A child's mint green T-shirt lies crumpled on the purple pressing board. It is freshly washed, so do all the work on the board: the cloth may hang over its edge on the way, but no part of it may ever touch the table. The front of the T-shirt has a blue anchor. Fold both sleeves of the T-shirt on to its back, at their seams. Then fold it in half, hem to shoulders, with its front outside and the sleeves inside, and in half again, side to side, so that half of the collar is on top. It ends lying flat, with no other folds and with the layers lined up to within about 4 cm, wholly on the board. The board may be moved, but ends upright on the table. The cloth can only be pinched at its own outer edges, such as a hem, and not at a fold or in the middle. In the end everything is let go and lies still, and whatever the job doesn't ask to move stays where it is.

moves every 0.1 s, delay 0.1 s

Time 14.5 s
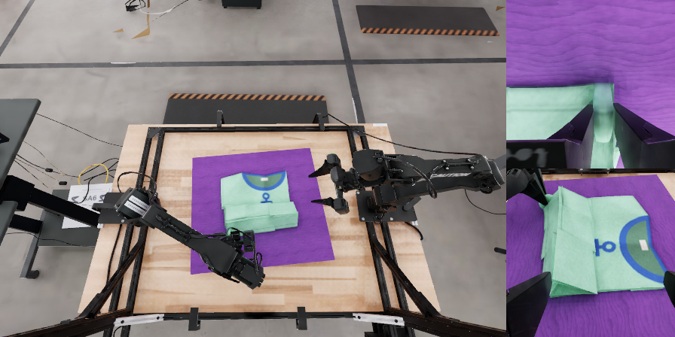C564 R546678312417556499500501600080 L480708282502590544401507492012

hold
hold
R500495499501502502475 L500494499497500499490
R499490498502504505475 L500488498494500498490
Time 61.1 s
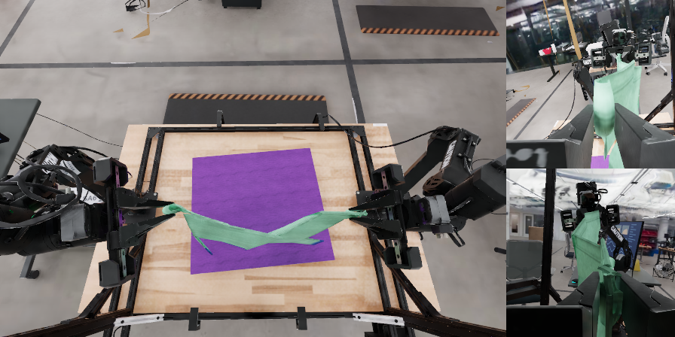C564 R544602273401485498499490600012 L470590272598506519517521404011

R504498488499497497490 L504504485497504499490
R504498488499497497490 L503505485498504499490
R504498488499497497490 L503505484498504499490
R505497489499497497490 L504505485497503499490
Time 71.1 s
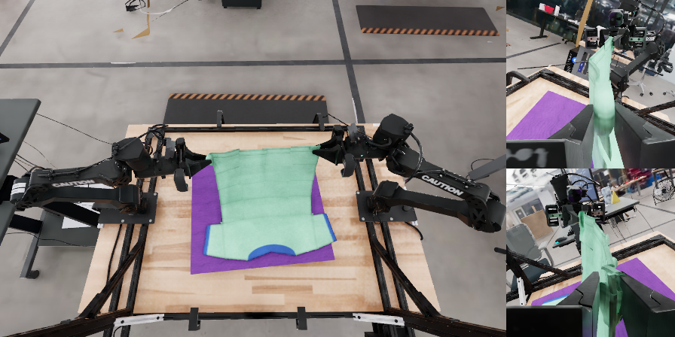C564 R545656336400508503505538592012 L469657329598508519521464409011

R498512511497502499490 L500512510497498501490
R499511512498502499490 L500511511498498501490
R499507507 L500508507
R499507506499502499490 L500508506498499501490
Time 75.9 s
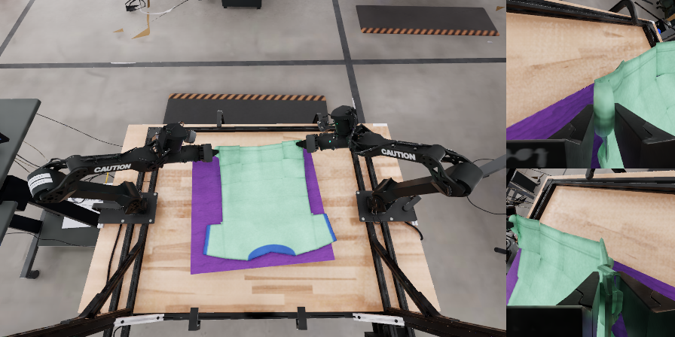C564 R542697365418552523557568546012 L466698358577553536564432463011

R500503501498501498490 L500502501498499501490
R500503502 L500503502498499501490
R500503502498501499490 L500503502498498501490
R500502502 L500503501498499501490
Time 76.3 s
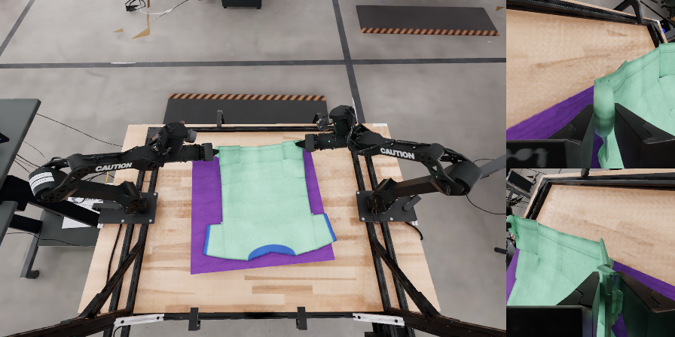C564 R543698366419554523558568545012 L466698359576555536565433466011

R500502501498501499490 L499503501498499501490
R500503501498501498490 L499503502498499501490
R500502502 L500503501
hold
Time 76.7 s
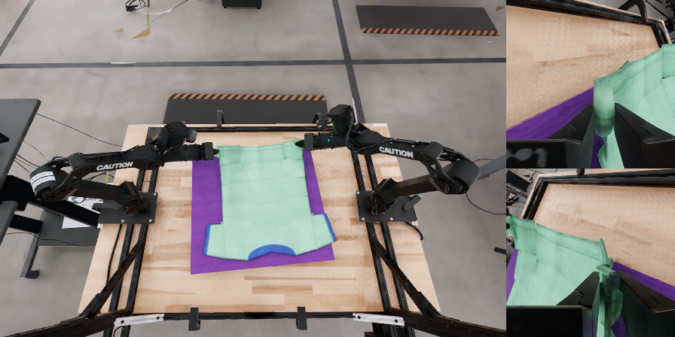C564 R542699366420556522560568542012 L465699359574556536567432468011

hold
hold
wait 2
R500500500500501500523 L499501500499500500524
R500500500500500500523 L499500501499500500524
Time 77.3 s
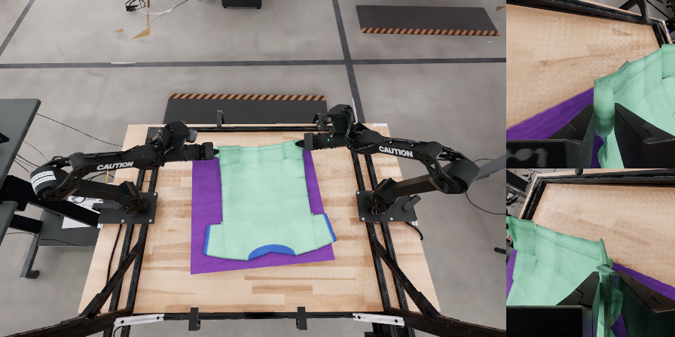C564 R542699366420556522560568542022 L465699359574557536567432469023

R500500500500500500519 L500501500500500500519
hold
hold
hold
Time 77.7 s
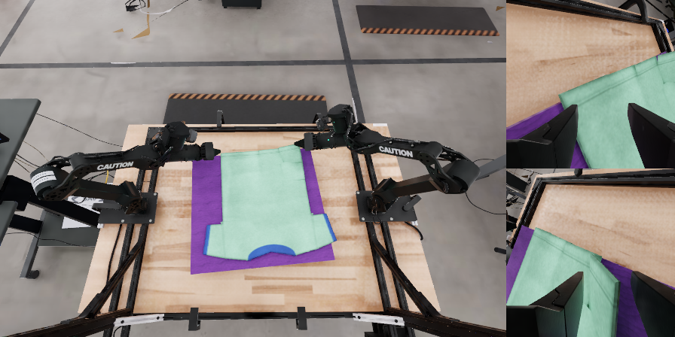C564 R543699366420556523560568542034 L466699359575556535566432468034

hold
R505498497501499499500 L496497497500501501500
R510495495 L492494493501502502500
R512493494502498499500 L490493492502502502500
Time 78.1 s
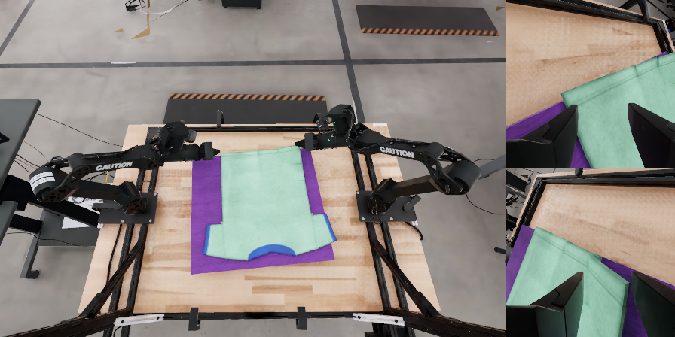C564 R545697365421557522560567543034 L463698358574558535567433468034

R512493494 L490493492502502501500
R511492494502498499500 L489493492502502501500
R512493493501498498500 L489494491501502502500
R509494495 L492494494
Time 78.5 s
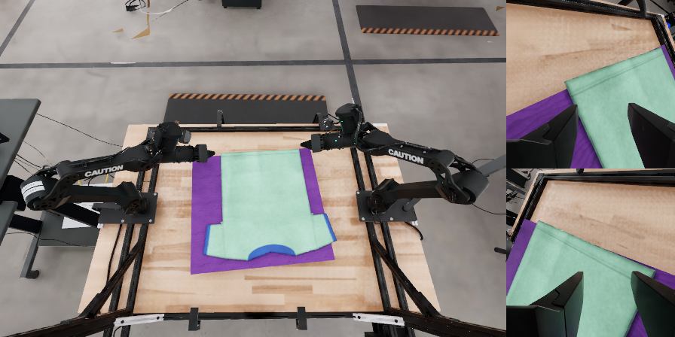C564 R549695363421558521560565546034 L460696355574558534567435465034

R506495492504495497496 L496496491503505504496
R505497488506492495500 L498497487506509506500
R505497487507491494500 L498496486507510507500
R505498487507491494500 L498497486507510507500
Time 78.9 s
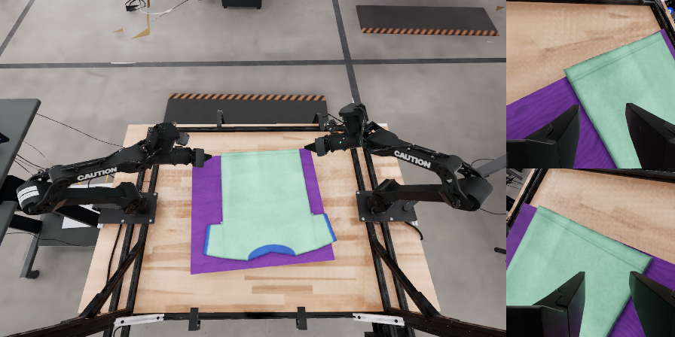C564 R551694359423561518559559555031 L458694350573561530567442454031

R503498486508490494500 L500498485507511508500
R503499489507491495500 L500499488506509507500
R503499488507491494500 L500498489506509507500
R503499487507491493500 L500499487507510507500
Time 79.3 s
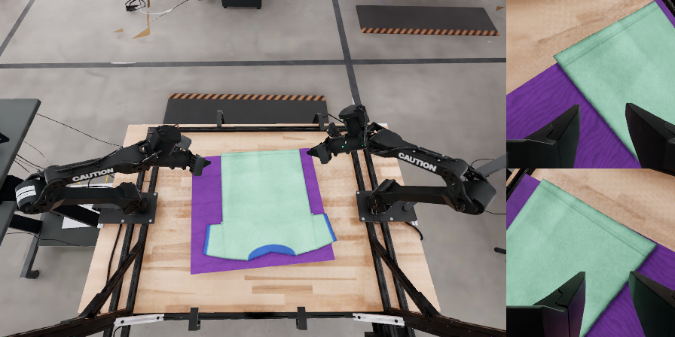C564 R553693354426566514556549567031 L458694345571566526566453441031

R502498488506492495500 L501498488506509506500
R503499489506492495500 L501498488506509507500
R503499487508490494500 L500498487507510508500
R502499489507491494500 L500500488506509507500
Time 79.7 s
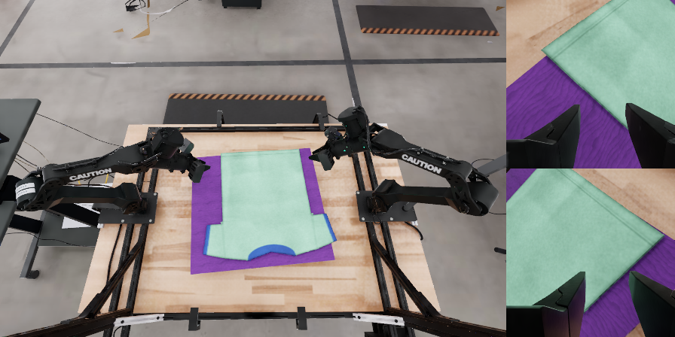C564 R554693348431571510549536580031 L458693339567572522559467427031

R502499489507492494500 L500500489506509507500
R503499487507491494500 L501499487506510508500
R503500488506492495500 L501499488506509507500
R503499489507492494500 L500500488506509507500
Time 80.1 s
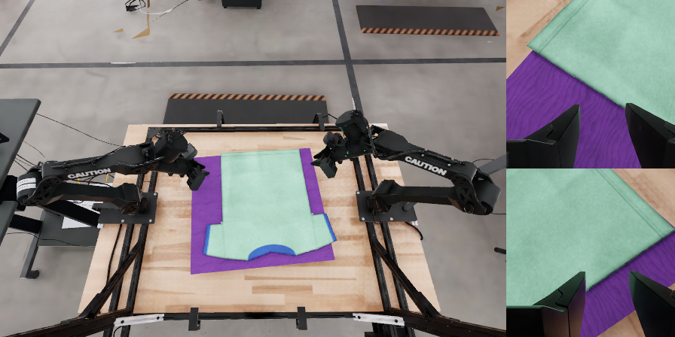C564 R555693343435576509541525588031 L458693335562576519552478417031

R503499487508491493500 L501499486507511507500
R502498489507491495500 L501499488506509506500
R503499490506491495500 L500499488506509507500
R503499487507491494500 L500499488507510508500
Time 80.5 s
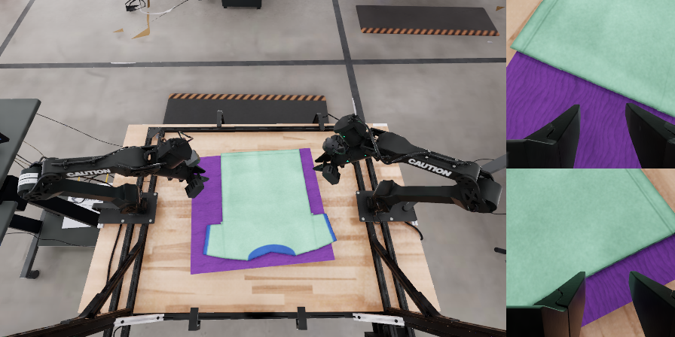C564 R556693339440579508532515593031 L458693331558580518544488411031

R502499488506492494500 L500499489506509507500
R502499489506492494500 L501499488506510506500
R503499487507490494500 L501499486506511507500
R503500488507491495500 L501499488505509506500
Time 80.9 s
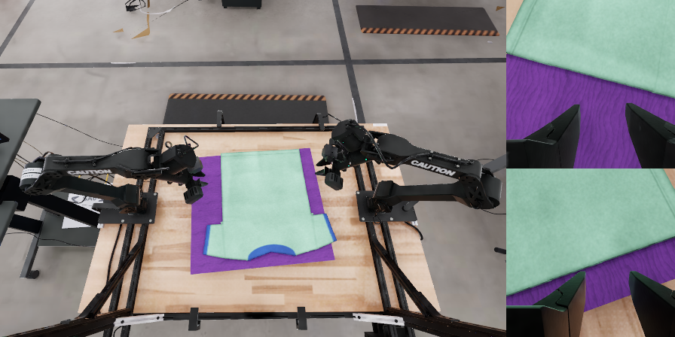C564 R557693334446584508521504598031 L458693325552584517530500405031

R503499489506491495500 L500499489506509507500
R503499487506489494500 L500500487506511507500
R502499488506490495500 L500499488505510506500
R503500489506490495500 L500500488505510506500
